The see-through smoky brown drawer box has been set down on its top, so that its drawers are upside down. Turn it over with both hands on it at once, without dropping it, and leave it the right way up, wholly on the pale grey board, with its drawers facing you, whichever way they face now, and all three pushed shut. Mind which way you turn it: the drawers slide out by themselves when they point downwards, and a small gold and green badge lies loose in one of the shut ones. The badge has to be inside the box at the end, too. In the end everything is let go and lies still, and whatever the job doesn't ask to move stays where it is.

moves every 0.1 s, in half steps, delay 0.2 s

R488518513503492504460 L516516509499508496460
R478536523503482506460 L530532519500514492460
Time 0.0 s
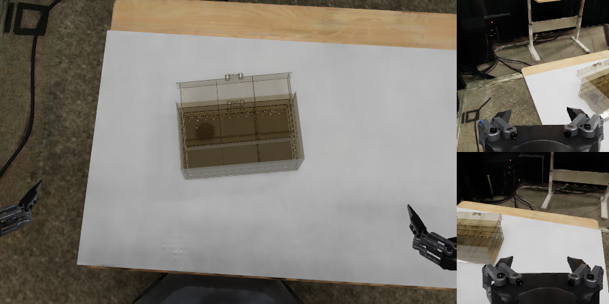C576 R581695282482558579598502521090e568651138 L419695292525560576594503466090e405644146

R470550532502476508460e574510536 L540546525500520490460
R467552539504474507460e583512547 L544552526498522490460e433514554
R470548534502476508460 L540546525498520492460e437510553
R470546534499476506464 L541546522496520493463
R468544543499474506480 L545548524496522493479
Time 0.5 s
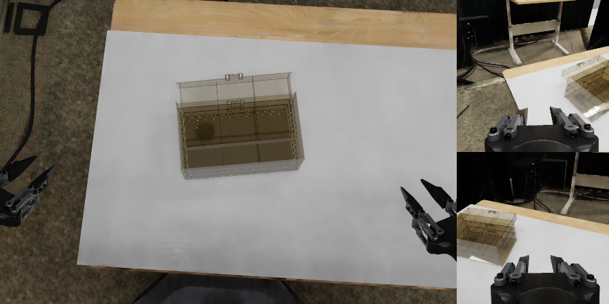C576 R575704289466554577592505538029e581654145 L427703297540557572588497453029e396648155

R469542541499476506495 L542544524498522492494
R469544541497476505500 L543546524496522493500
R464544544494474503500 L545548524495522493500
R468540543494474503500 L543544524497522494500
R465542541493476504500 L543546524497522494500
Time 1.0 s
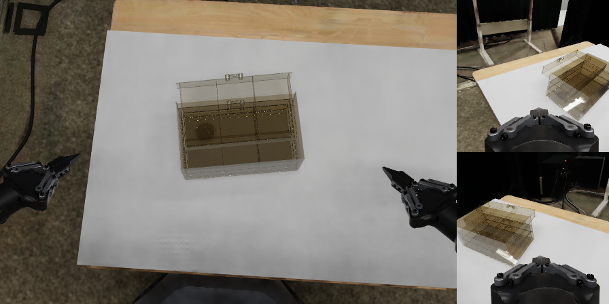C576 R566715300447553566582511557000e595660162 L439714302557556561577490437000e386653170

R465546540491476504500 L547550523495524495500
R465542538491476504500 L545546522495522495500
R467544537488478502500 L545546524493520495500
R463546538486478503500 L549550523493522497500
R464544536486480503500 L545546524493520497500
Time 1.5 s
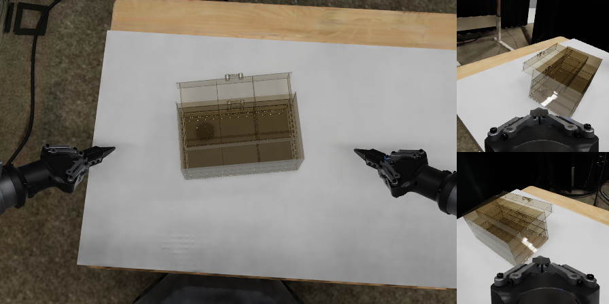C576 R557725310432555549567518572000e604665185 L451724308571554546562483423000e381661189

R466542533484482501500 L543544522493518497500
R465540529482484502500 L543542520493516497500
R469532529486486503500 L538536517493514497500
R476528523488490502500 L529530515494512499500
R488518513492494502500 L516518509496506501500
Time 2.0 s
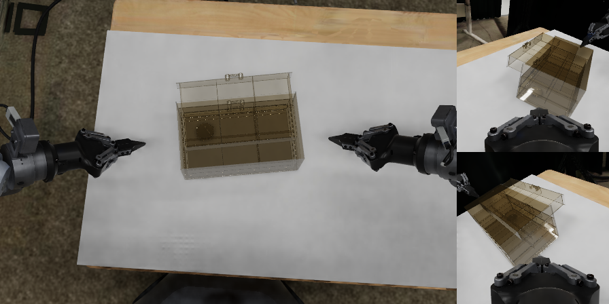C576 R548735318425559529554529579000e604670207 L462735312579554530548477415000e384668207

R490512510494496501500e505492534 L514514507498504498500
R487514509494496501500e507490535 L515516505498506498500
R490516510494496499500 L516514507498506498500
R494514509494496499500 L513512506498504500500
R491510508494496501500 L511512504498504500500
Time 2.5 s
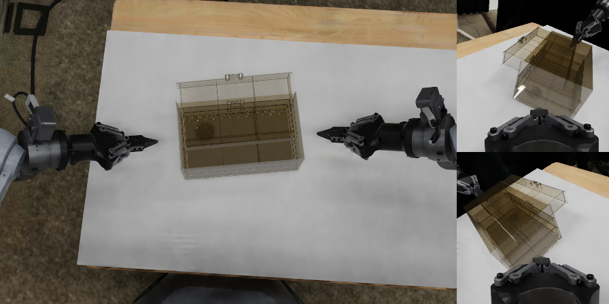C576 R544739321422559521549535580000e603670218 L466739314581554523542474413000e387671215

R491508506 L511510504
R491508506496496501500 L509508504498502500500
R491508504496496501500e507488527 L511508502498504500500
R493506507496498501500e509486525 L509508502
R500510502 L505506503
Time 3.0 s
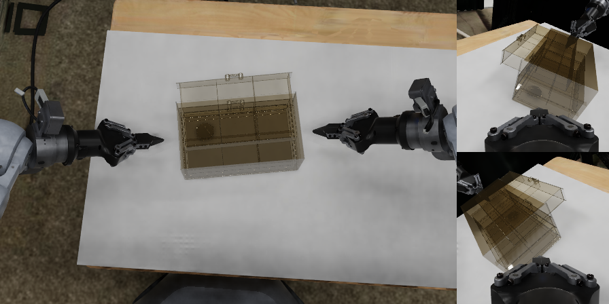C576 R542741323421559517546539579000e602670224 L469741315581555520539473412000e388673219

R500504502 L502504500
hold
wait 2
R490502502498496500500 L510502500500504498500
R476502503496492501500 L523502502501508496500
R467502500496490501500 L529502504502506498500
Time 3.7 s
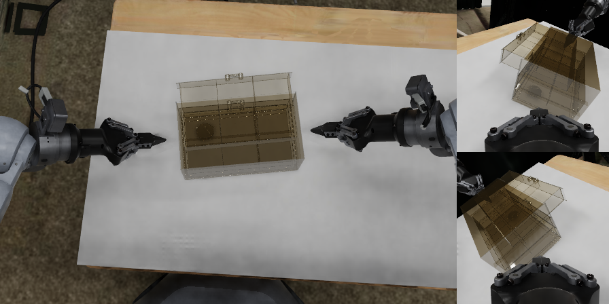C576 R541742324421560515546540579000e603669227 L470742316582555518538473412000e389673221

R467504498496490501500 L529502504502506498500
R475500495496494501500e504490520 L525498501
R478496494e510488508 L518496500
R485498495 L514494497
R478496494 L518492497
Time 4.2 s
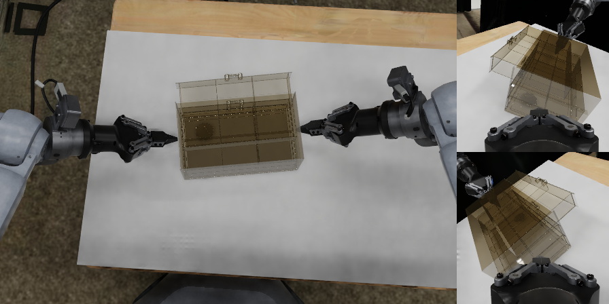C576 R534742324420559508541543580000e601668233 L476742316584553515533473409000e392675224

R470492494 L524490495
R465490489 L527488495
R461488487501496504500e504496499 L531486492
R458486486501494506500e506494501 L535482491
R457474486505490507500 L535470493506504497500
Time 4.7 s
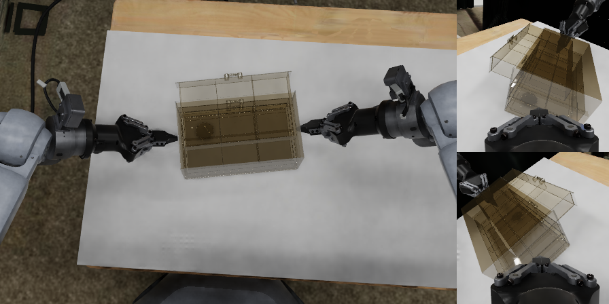C576 R534743325422562510544542579000e602667232 L476743317582555516535474410000e392675224

R455460488512488508500 L535456493511506496500
R455446487522484508500 L536440495522510498500
R455438487530480508500 L534432497530512498500
R456440484534478508500 L536432495536514497500
R456444482536478507500 L535438493538516497500
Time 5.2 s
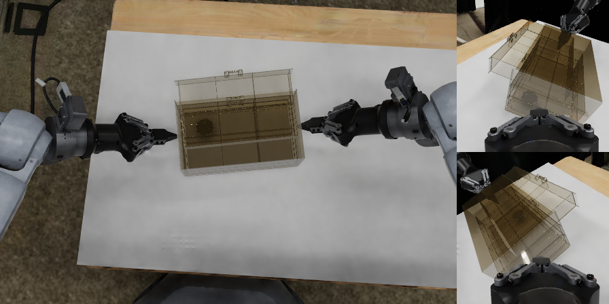C576 R534738325423562513541532585000e606665230 L476739317580557520535484408000e390674221

R457452480538480507500 L537444493538516497500
R457456480538482507500 L538448495540514496500
R457460478538482505500 L537452491540514496500
R457460478539482502500 L537456489538514497500
R455462478539484502500 L537460489538514499500
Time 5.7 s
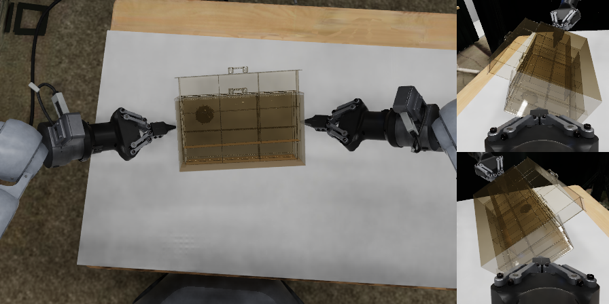C576 R535730325422558524530501595000e611662221 L476731319579553531526517405000e387671216

R455464478537484503500 L537462489538512499500
R455466478537482501500 L536464487538512497500
R455466480539484501500 L536464485540514496500
R453468479541484500500 L538468484540514498500
R455472476538482499500 L538470484538514499500
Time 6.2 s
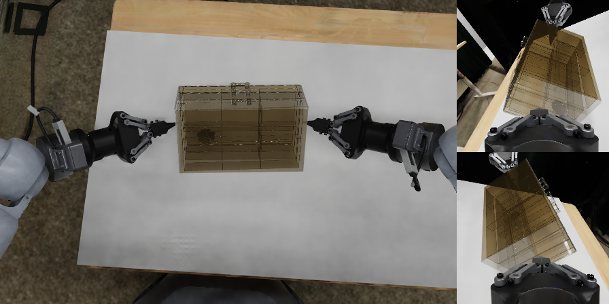C576 R535726324424554536521468593000e614659213 L477728321579545542517549415000e385670210

R455472478536484497500 L540470484536512497500
R453468481538484497500 L540472484536514497500
R451468477538482497500 L539476480536514497500
R450466475536480497500e491510473 L537476482536514499500
R450466475536480497500e489512476 L539478480535516499500
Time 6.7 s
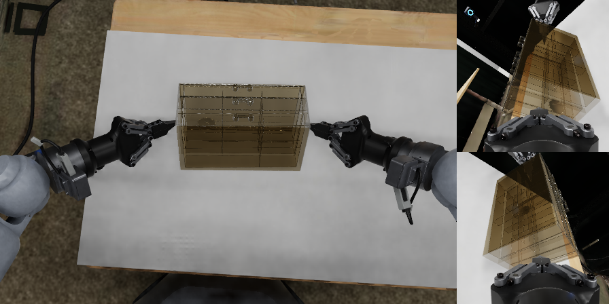C576 R535725322426550546507438578000e616657206 L477726321580535549507576435000e386670206

R447464482538480499500 L537478480537516501500e496498509
R447466480536480497500 L535478481535518501500e487492517
R447466478536480497500 L536484475533522502500
R446466476536478497500 L535484473533522502500
R448466476534476497500 L535486473533520502500e479486529
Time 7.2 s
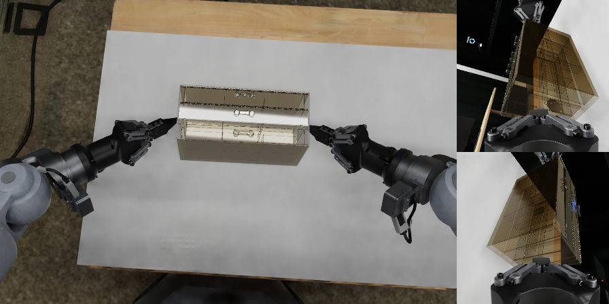C576 R535724320427545551488418556000e616657202 L477725322582525551495593463000e386670206

R450466473534476497500e507492503 L539482470533522502500e471478540
R449468471532476498500e509488506 L538486464531526504500
R452476465531474494500 L537488460529526504500
R452472465532474496500 L533484461529526502500e483484536
R452472463530474498500 L533480461531526500500e479480541
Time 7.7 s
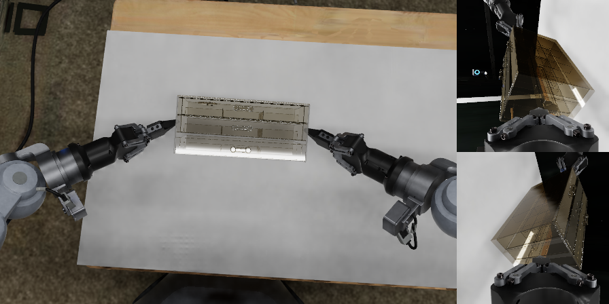C576 R534723318425540553469409526000e617655200 L476725321587518546483598494000e381667213

R453478458530474496500 L533482459531528502500
R457480456530474496500e511484506 L532484455531526502500
R454478454530474496500e512484508 L535476452535528501500e495492525
R466482460531476494500e507488503 L543472449535532499500e496492529
R456482454533472493500 L553474437539536501500e500496529
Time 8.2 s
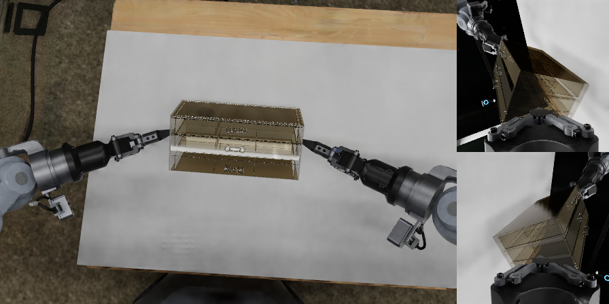C576 R532722312420536549456410494000e619652200 L475726318592516536474594524000e378663219

R466490462529478492500 L558476432536536499500
R454490452529476494500 L542484445530528498500
R422490426547462489500 L525490460533522502500
R427494421532468496500 L520494466533520504500
R443496430526474497500 L528496454531522502500
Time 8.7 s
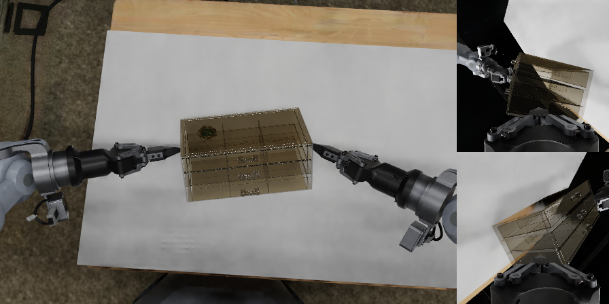C576 R535722308419535548446425463000e621649201 L477724309597514520477579556000e376661224

R432504412547464489500e498504488 L540504433550532506500e506504509
R437510419533472491500 L537506448540524506500
R444508432527476493500 L533506453534520506500
R458506443529480492500 L545506436546526507500e502502498
R470502459533484490500 L546500434537524503500
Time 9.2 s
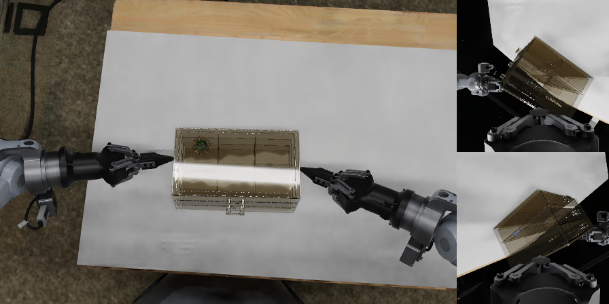C576 R531727297416534543446447435000e621648199 L474728306597520513478559578000e375659225

R459510445551478480500e496504480 L565512408562534512500e495496487
R461522447529488484500 L552510424536520507500e493494485
R443528430546480477500e491508475 L586516387558534513500e494496479
R500500500500500500500 L500500500500500500500
R500500500500500500500 L500500500500500500500
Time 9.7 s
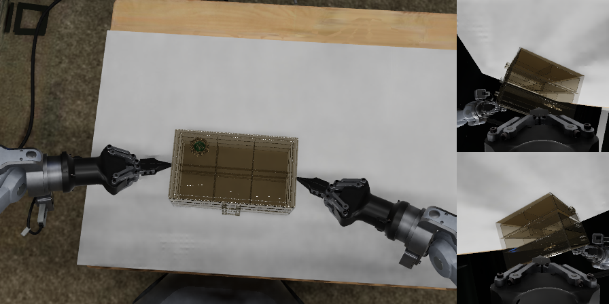C576 R531729295418535545445469423000e622647198 L473731305595527513478535591000e374657225

R504504499494504503500 L496498503493496497500
R511504502 L489500508
hold
hold
hold
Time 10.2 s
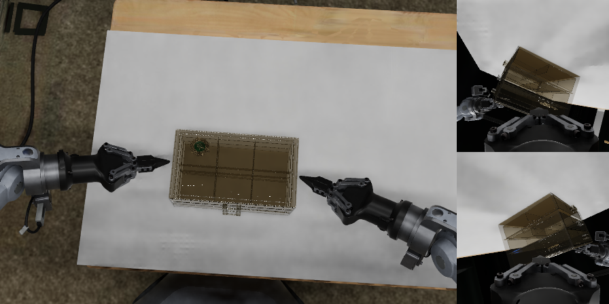C576 R532729295418534546444467424000e622647198 L472731306595527514476537590000e374657225

hold
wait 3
R518498497 L482498502
R536496495 L464496503
R556488495500500498540 L445488509502500502540
R562480494500500498540 L437478510502500500540
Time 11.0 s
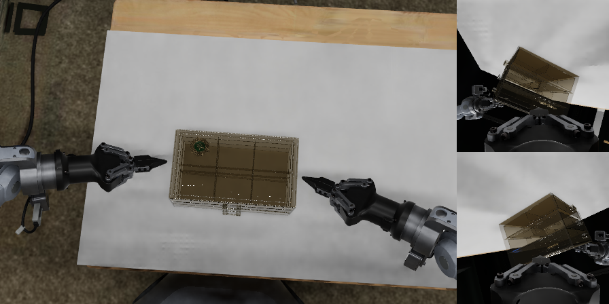C576 R534728295418534545444467424000e623646197 L470731306595527514477537590000e373656225

R546484495500500498540 L453482509500500500540
R542474494500500500540 L456474507500500502540
R547456493500500500540 L454456505500500500540
R546450497502500498538 L454448507502500500538
R526450495500498500523 L472452503500500500523
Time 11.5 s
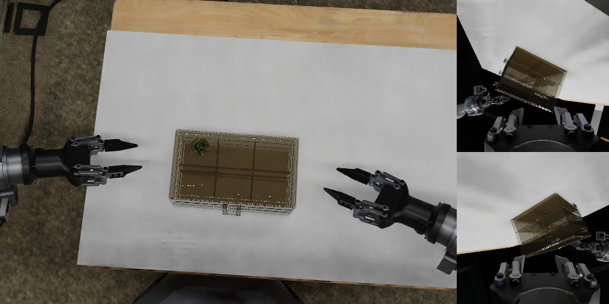C576 R547723293418535545444466424059e627636197 L457725307595527514477537590058e369651224

R507472495500498502510 L492472500500502500510
R500490498 L500488498
R495500497 L504498497
hold
hold
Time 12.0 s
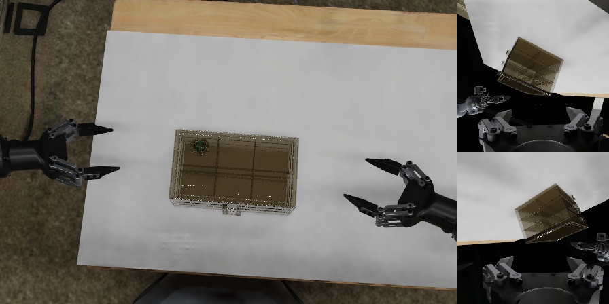C576 R553715293418535545444467424089e630627197 L451717308595527514476537590088e365644223

hold
hold
hold
hold
hold
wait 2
